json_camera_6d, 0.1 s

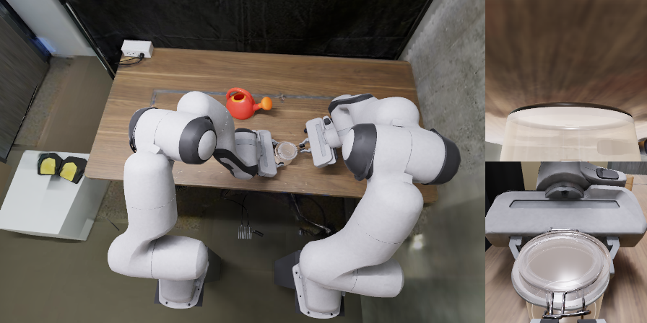R 247 -57 1132, -82 29 49, -9 -92 38, 10. L 155 -30 1163, 90 8 42, -10 -92 39, 78. Camera 1100, 0 -38 -92
{"right": {"position": [0.247, -0.057, 1.132], "rotation": [-0.558, -0.271, -0.784, -0.092, -0.919, 0.383], "gripper": 0.010}, "left": {"position": [0.155, -0.030, 1.163], "rotation": [-0.414, 0.393, 0.821, -0.104, -0.916, 0.387], "gripper": 0.078}}

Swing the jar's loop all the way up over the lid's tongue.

{"right": {"position": [0.247, -0.055, 1.126], "rotation": [-0.571, -0.270, -0.775, -0.091, -0.918, 0.387], "gripper": 0.012}, "left": {"position": [0.149, -0.024, 1.172], "rotation": [-0.418, 0.391, 0.820, -0.102, -0.917, 0.385], "gripper": 0.071}}
